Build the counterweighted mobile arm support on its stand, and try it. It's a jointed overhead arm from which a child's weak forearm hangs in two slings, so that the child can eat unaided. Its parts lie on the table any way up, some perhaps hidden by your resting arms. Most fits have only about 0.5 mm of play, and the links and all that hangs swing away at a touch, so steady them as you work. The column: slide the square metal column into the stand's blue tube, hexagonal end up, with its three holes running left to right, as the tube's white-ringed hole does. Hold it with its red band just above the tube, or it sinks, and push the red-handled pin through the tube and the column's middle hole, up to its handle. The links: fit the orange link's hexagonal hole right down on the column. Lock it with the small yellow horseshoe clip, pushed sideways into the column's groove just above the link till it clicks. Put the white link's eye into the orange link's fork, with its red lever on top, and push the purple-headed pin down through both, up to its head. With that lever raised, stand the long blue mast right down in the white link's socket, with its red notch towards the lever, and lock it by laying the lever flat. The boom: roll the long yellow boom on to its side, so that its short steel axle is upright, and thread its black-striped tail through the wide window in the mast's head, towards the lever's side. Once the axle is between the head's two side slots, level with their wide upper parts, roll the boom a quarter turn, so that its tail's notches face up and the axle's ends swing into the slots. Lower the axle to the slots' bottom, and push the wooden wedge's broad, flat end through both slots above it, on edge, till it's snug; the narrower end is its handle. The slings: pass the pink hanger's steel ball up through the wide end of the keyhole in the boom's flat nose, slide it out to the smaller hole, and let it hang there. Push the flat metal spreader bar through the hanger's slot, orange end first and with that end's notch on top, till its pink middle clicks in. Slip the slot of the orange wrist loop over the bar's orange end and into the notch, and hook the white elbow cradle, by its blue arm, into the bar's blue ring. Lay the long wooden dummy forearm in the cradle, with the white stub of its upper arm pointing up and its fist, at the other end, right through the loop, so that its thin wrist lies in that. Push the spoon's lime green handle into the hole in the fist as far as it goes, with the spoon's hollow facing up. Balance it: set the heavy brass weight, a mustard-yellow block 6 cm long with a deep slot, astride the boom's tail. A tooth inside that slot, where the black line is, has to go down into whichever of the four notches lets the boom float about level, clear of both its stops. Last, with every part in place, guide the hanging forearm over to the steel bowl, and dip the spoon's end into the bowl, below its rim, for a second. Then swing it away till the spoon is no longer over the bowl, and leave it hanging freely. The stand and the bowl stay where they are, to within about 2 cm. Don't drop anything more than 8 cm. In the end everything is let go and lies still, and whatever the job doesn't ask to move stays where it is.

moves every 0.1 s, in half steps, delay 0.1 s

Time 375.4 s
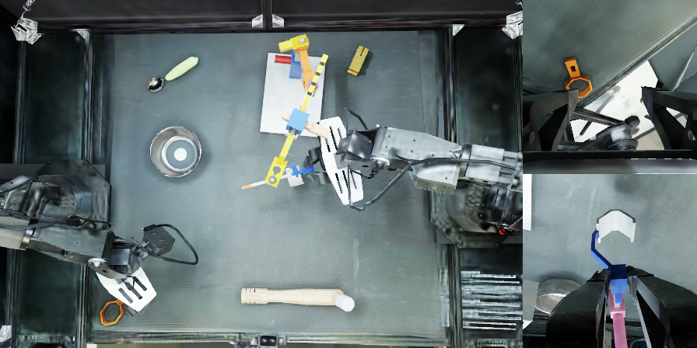C584 R512673268466594493526502404012 L426685200490585448423527558061

R506502493501502502490 L443546465525498520500
R504500494 L450546470524498516500
R504500494 L460544479520498513500
R504500494 L466540485520498512500
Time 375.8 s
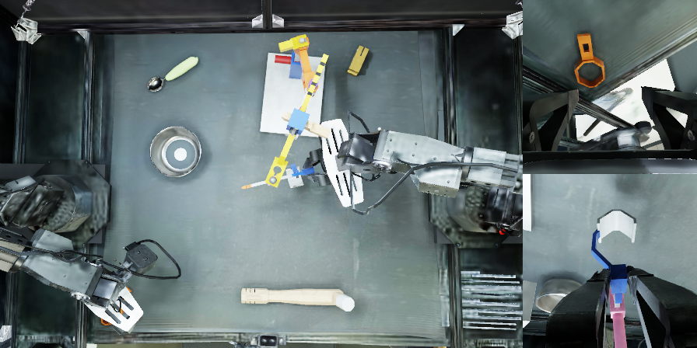C584 R512673267465593494525503403012 L416690193484589457419513558061

R504502494 L473538491517498510500
R504502494 L476534494516500509500
R506500493 L483530496514500507500
R506502493 L484528498513500506500
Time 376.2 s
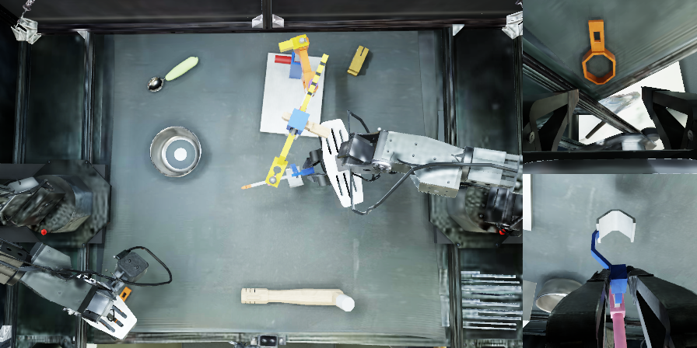C584 R512673267465593494525503403012 L411693190480590462418506557061

R504500494 L488526498510500504500
R505500496 L488526498510500504500
R504500494 L490528497511500506500
R504500494 L492526501510500504500
